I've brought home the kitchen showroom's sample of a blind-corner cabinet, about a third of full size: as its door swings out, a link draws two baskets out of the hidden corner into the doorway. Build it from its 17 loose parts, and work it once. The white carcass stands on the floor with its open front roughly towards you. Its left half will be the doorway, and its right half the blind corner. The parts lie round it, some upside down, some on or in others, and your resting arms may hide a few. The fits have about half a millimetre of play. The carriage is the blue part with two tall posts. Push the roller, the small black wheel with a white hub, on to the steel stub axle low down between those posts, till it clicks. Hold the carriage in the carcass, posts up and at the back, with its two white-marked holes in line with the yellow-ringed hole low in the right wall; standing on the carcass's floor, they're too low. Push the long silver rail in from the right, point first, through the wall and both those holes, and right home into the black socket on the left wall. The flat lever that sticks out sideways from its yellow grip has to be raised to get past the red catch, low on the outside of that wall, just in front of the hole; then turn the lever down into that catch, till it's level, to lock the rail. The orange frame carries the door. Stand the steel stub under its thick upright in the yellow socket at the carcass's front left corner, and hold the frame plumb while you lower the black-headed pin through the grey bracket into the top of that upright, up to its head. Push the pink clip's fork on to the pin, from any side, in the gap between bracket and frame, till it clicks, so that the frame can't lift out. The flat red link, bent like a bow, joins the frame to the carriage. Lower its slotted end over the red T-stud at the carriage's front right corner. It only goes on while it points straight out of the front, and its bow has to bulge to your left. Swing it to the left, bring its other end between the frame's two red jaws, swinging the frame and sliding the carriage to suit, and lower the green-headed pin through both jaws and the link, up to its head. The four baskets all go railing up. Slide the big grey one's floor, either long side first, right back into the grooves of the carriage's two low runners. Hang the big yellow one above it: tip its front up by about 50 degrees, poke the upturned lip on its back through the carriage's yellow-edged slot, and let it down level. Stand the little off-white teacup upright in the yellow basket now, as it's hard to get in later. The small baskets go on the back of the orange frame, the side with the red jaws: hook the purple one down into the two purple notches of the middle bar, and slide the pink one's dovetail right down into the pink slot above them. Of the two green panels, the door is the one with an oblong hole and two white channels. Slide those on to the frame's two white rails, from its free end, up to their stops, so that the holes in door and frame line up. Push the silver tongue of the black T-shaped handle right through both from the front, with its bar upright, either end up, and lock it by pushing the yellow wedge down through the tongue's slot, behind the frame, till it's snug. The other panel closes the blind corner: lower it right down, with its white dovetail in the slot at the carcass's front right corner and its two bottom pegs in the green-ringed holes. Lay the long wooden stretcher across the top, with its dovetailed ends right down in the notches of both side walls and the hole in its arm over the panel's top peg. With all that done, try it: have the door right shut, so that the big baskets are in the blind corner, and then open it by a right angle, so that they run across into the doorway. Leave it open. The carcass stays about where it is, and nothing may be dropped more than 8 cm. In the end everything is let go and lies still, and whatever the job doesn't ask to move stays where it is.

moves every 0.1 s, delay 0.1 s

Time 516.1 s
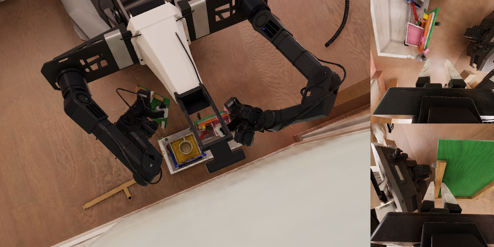C581 R467822327533570564491570429014 L539801308467590528443458570026

R517486502502494482490 L509480511496515510500
R516489502502494482490 L508480512496516510500
R516490502502494481490 L509480513496515510500
R516494503502494482490 L508481513496515511505
R516496504502494482490 L509481512496515511505
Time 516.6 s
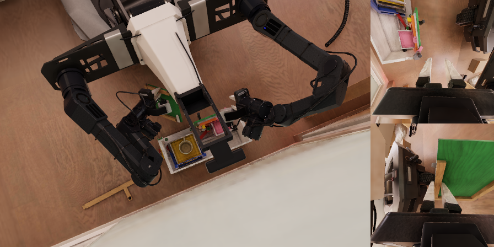C581 R474817329545554571523570432014 L542792314460586533473455585027

R516499506501495482490 L508483513497515510500
R515502508501495482490 L508484513497515510500
R514504512500494482490 L506485514496516510500
R514505515499494482490 L505485515496516510500
R514505517498495482490 L500486516497516509500
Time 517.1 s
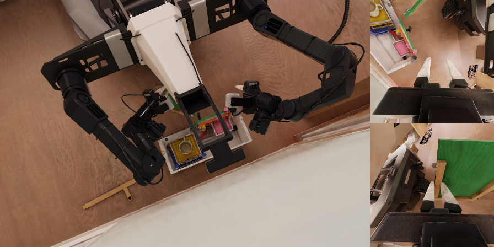C581 R482818332552539576550557435014 L545785321456580540506458591031

R514504519498495482490 L497488515497516509500
R515502518496495482490 L494490515497518509500
R516501516495496482490 L493491515497518509500
R518499515494497481490 L490492515497518509500
R518499514493498481490 L489493516498519508500
